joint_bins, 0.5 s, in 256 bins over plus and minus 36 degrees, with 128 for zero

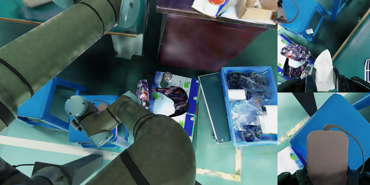R joints 137 -41 104 -153 -90 86, 300 222 612, -1 0 -100, 62 79 -1, 62. L joints 68 -62 85 -113 -91 33, 660 177 907, 0 -1 -100, 81 58 -1, 33. Camera 230 1 1530, 24 3 -97, 14 -99 1

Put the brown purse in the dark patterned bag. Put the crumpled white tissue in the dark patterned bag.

101 92 159 133 129 172 64 112 102 139 143 128 42 1
